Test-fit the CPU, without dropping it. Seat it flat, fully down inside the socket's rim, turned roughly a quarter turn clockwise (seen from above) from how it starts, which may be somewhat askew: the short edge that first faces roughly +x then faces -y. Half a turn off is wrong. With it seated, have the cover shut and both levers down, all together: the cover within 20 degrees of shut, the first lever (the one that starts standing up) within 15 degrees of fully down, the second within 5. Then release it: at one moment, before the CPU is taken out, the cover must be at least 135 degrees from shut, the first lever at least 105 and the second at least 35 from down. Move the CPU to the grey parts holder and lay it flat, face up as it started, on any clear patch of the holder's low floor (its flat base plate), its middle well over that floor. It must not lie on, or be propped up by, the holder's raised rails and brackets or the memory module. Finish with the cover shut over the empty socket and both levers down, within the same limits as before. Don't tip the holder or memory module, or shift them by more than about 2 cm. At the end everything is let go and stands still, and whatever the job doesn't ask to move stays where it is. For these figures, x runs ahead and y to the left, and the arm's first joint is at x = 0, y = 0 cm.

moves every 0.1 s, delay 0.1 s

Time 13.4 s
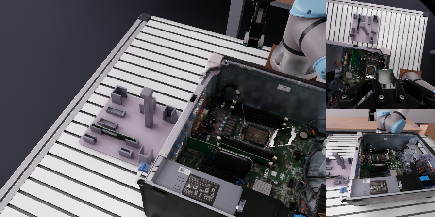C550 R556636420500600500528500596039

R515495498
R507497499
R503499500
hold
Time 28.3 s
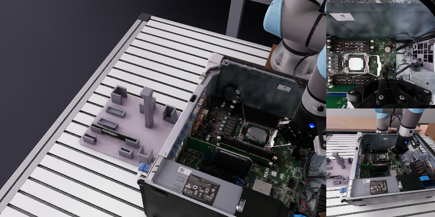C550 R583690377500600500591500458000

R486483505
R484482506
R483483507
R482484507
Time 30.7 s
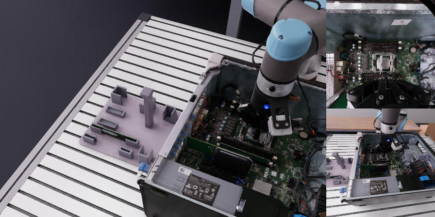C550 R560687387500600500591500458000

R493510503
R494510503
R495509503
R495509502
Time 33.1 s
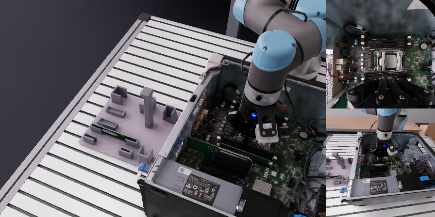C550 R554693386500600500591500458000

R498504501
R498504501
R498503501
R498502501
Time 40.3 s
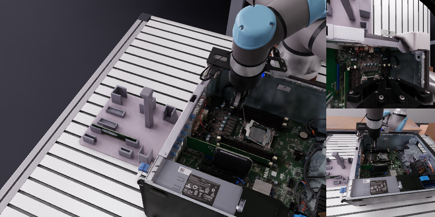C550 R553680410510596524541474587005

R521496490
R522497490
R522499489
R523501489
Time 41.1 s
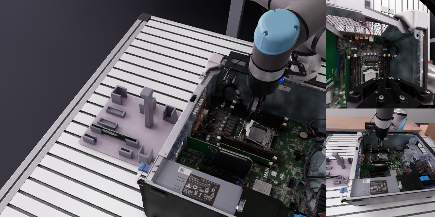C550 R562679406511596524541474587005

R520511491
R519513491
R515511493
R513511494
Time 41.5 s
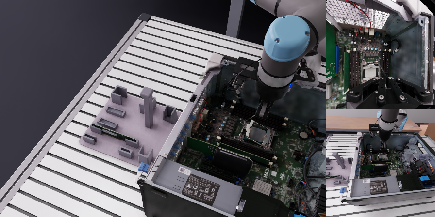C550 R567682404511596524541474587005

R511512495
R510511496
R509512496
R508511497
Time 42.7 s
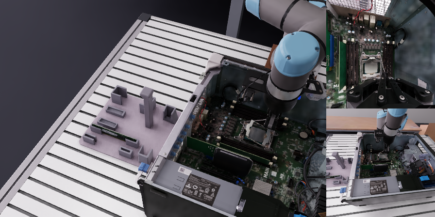C550 R573689401511597524541474588004

R502505499
R502505499
R501505499
R501505499
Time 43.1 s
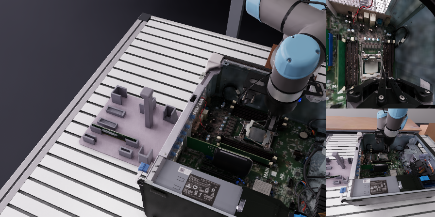C550 R573690401511597524541474587004

R501505499
R501504500
R501504500
R501504500
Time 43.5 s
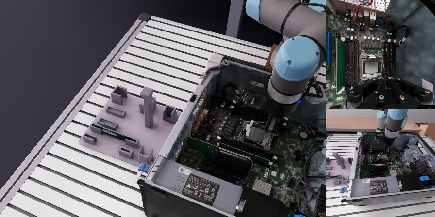C550 R574691401511596524541474587004

R501504500
R501504500
R501504500
R501505500
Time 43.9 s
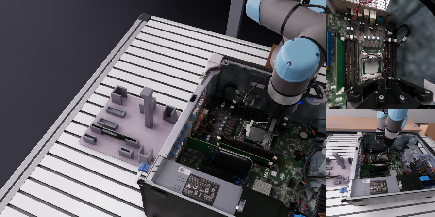C550 R574692401511597524541474588004

R501504500
R501503500
R501502500
hold
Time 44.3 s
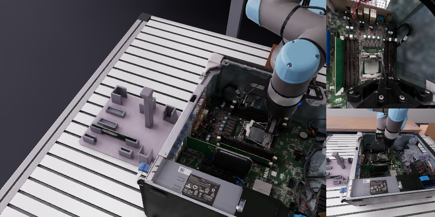C550 R574693400511597524541474588004

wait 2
R499495501
R497490501
R495485502
R494481503
R492480504
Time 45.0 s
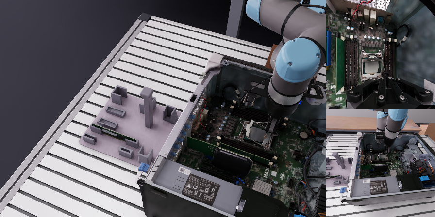C550 R574691401511597524541474588004

R490480505
R488480505
R487480506
R485481507
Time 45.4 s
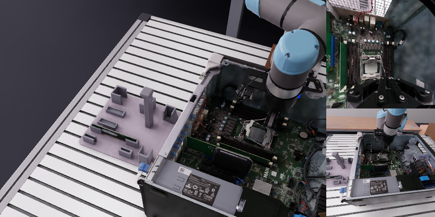C550 R572687401511597524540474588004

R484482507
R483483508
R482484508
R481486509
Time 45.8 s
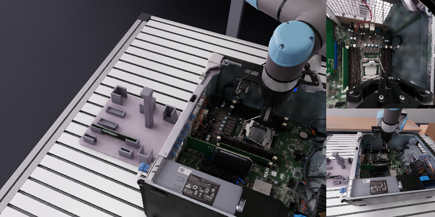C550 R569683403511597524540474588004

R480487509
R479489510
R478490510
R482493508
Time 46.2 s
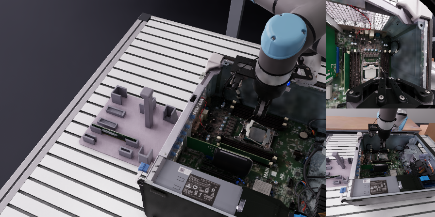C550 R565680405511597524540474588005

R482494508
R483495508
R484496507
R484497507
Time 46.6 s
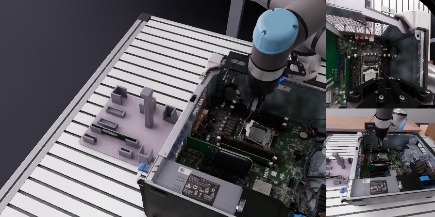C550 R561679406511597524540474588005

R485498506
R486499506
R487499506
R488500505
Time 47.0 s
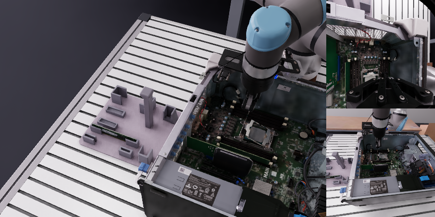C550 R558679408511596524540474588005

R489500505
R489501504
R490501504
R491501504
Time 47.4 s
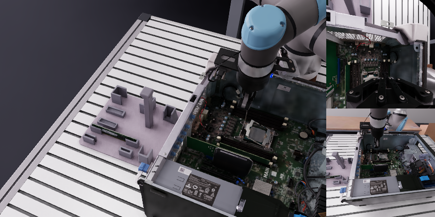C550 R556679409511596524540474588005

R492501503
R493501503
R494501502
R494501502
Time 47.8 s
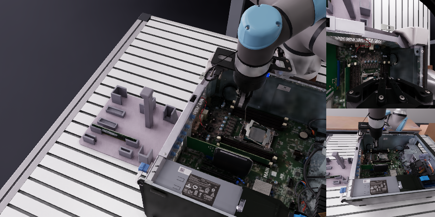C550 R554679409511596524540474588005

R494501502
R495501502
R495501502
R495501502
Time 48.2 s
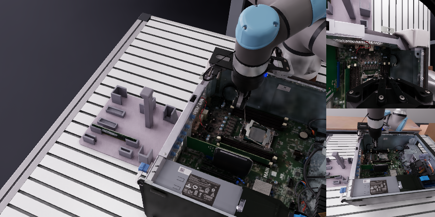C550 R553679410511596524540474588005

R495501502
R495501502
R495501502
R495501502
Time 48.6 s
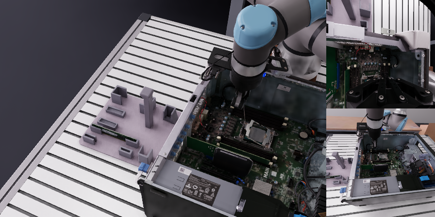C550 R553679410511596524540474588005

R495501502
R496501501
R496501501
R497500501
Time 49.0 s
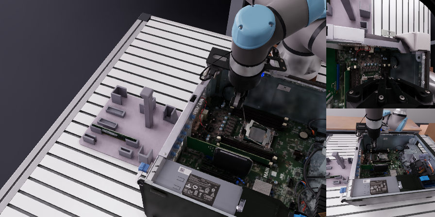C550 R552680411511596524540474588005

R498500500
hold
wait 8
R498500500499500500514
R498500500499500500510
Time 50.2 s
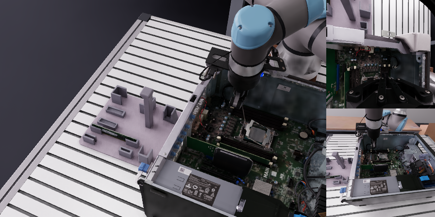C550 R552680411511596524540474588005

R498500500499500500510
R499500500499500500510
hold
hold
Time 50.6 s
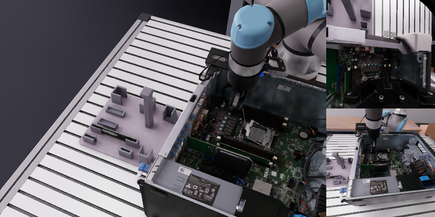C550 R552680410511597523540474588015

hold
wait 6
R501496495498500501505
R503492491496500502505
R504489486494500503505
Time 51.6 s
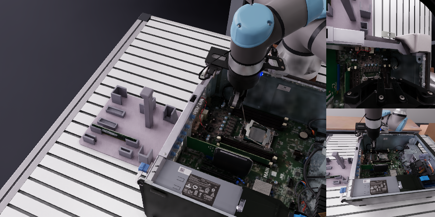C550 R551680411511597523540475588015

R505486483492500504505
R505487483493500503500
R507491482491500504509
R509495480489500505509
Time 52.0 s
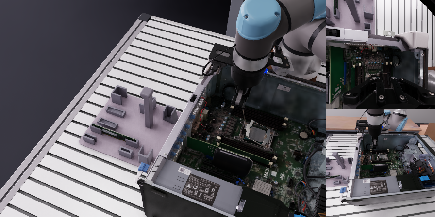C550 R552677407508598517541481589019

R510498478487500506509
R511499477486499506509
R510505479488499505517
R510510481490499504516
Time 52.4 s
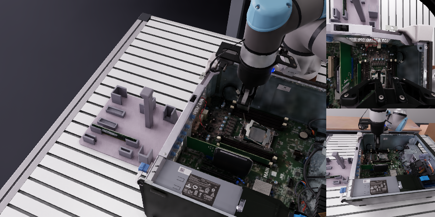C550 R554676403504600508542491590029

R509514484493499503516
R508518488495500502533
R507521491497500502522
R506522494498500501517
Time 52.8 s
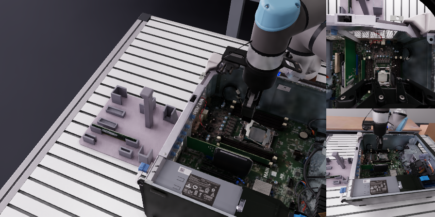C550 R556679399501600501542499591044

R505522496499500500517
R504520497500499500505
R503518498500499500508
R502517499500499500508
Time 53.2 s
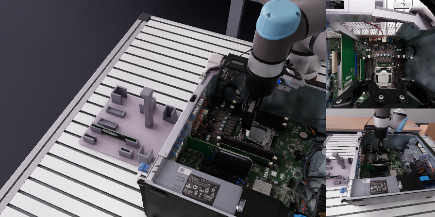C550 R557684398500600500542500591062

R502515499500500500508
R502514499500500500508
R502513499
R502512499
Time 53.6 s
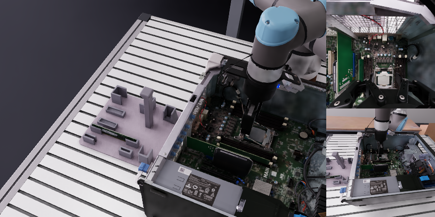C550 R557687398500600500542500591070

R501510499
R501509499
R501508499
R501508499
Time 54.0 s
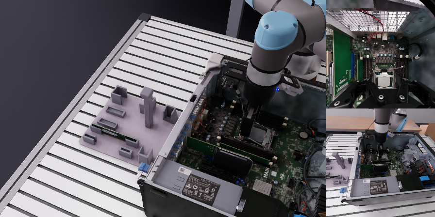C550 R557690398500600500542500591070

R502507499
R502507499
R502506499
R501506499
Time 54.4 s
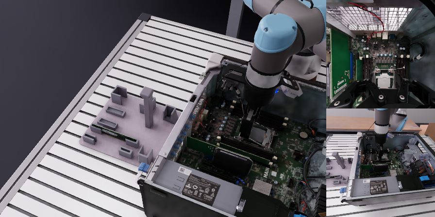C550 R557691398500600500543500591070

R501505499
R501505499
R501505500
R501505500
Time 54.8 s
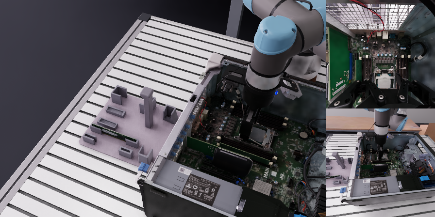C550 R557693398500600500543500591070

R502505500
R501505499
R501505499
R501505499
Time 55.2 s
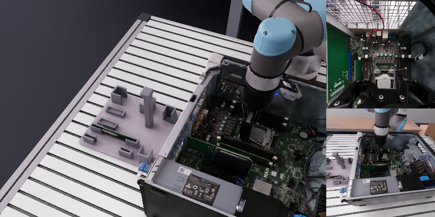C550 R557694398500600500542500591070

R501504499
R501503499
R501502499
hold
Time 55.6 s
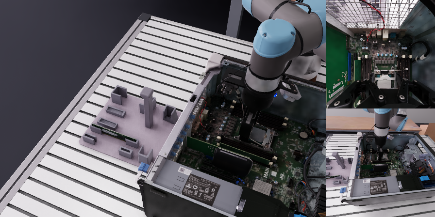C550 R557694398500600500542500591070

hold
hold
hold
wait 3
R500500501500500500481
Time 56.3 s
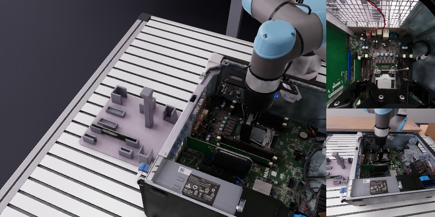C550 R558695397500600500542500591070

R500500501500500500481
R500500501500500500481
hold
R499499499500500500489
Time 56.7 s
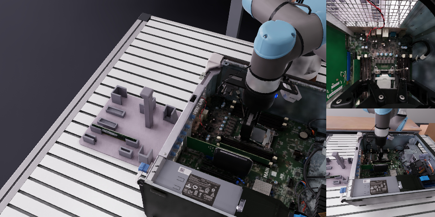C550 R558695398500600500542500591062

R500499499500500500489
R499499499500500500489
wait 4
R501494499
R503489498
R505485497
R507482496
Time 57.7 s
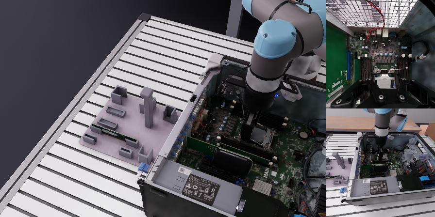C550 R558694397500600500542499591062

R509481495
R511481494
R513482494
R514482493
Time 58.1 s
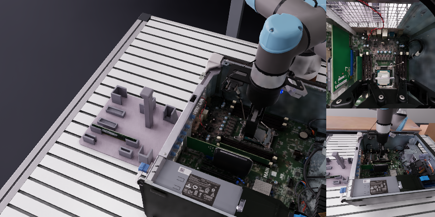C550 R560690397500600501542499591062

R511487494
R508491496
R505495497499500500514
R502497498499500500507
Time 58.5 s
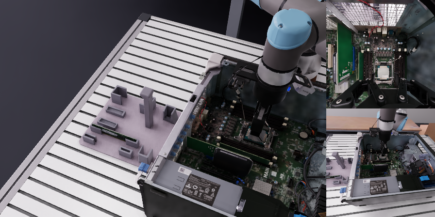C550 R563686395500600500542499591062

R501498499500500500507
R501499499500500500507
hold
hold
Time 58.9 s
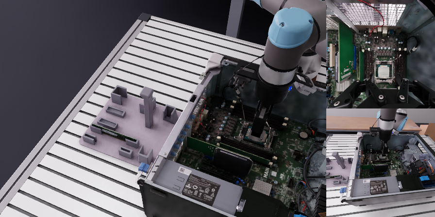C550 R563686395500600500542500591069

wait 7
R494502503
R489504505
R484505507
R480506509
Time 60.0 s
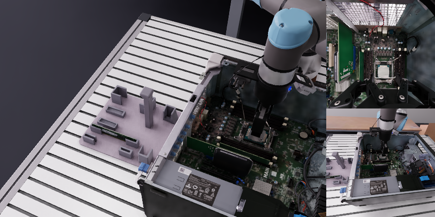C550 R562686395500600500542500591068

R482506508
R487504506500500500476
R491503504500500500476
R495502503500500500476
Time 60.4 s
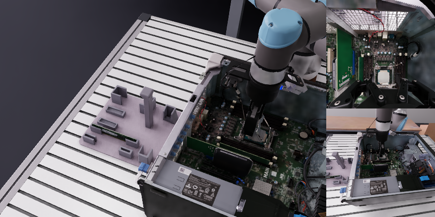C550 R559687397500600500542500591068

R497501502
R498501501500500501488
hold
hold
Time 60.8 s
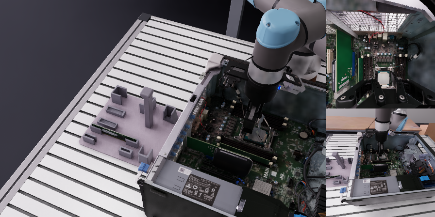C550 R558688397500600500541499591044

hold
hold
hold
hold
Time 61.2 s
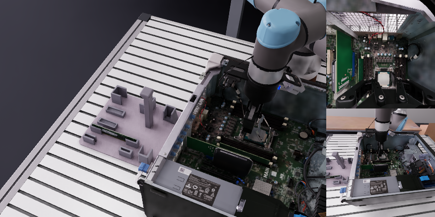C550 R558688397500600500542500591044

hold
R504496499
R507492497
R511489495
R514486493
R516486492
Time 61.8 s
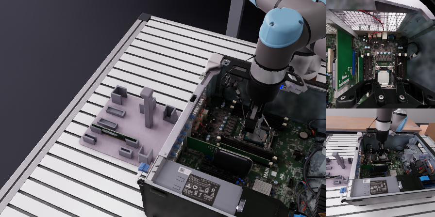C550 R559687397500600501542500591044

R517487492
R519489491
R519491491
R520493491
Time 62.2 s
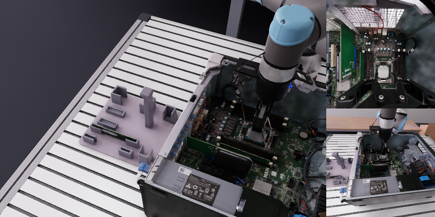C550 R563684395500600501542500591044

R520494490
R516496493
R515497493
R515498493
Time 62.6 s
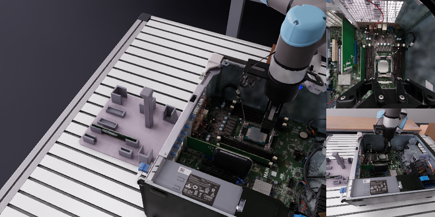C550 R568683393500600501542500591044

R512499494
R512500494
R512501494
R511502495
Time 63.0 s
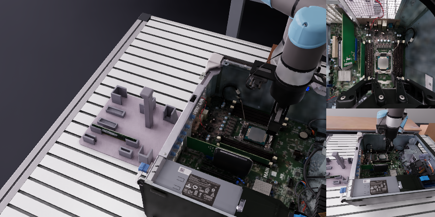C550 R571683391500600500542500591044

R510503495
R510504495
R509504496
R509504496
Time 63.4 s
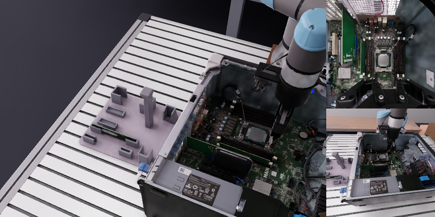C550 R573683390499600500542500591044

R508504496
R507504497
R506504497
R506504498
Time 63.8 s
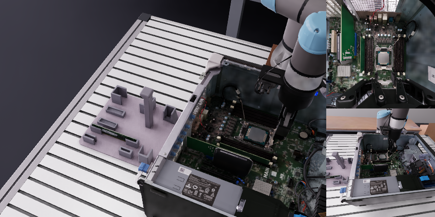C550 R575684389499600500542500591044

R505504498
R505504498
R504503498
R503503498
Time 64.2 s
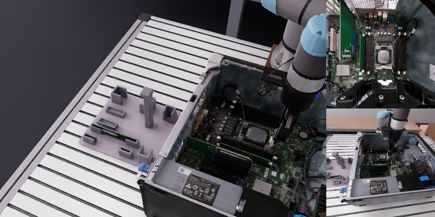C550 R577685389499600500542500591044

R503503499
R503503499
R503503499
R503503499
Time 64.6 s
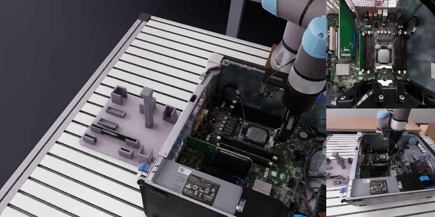C550 R577686388499600500542500591044

R503503499
R503503499
R502503499
R502503499
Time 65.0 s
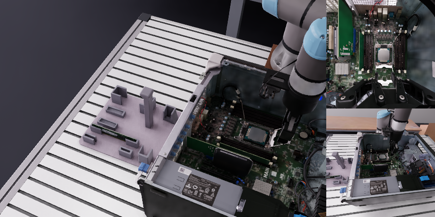C550 R578687388499600500542500591044

R502503499
R502502499
R502501499
hold
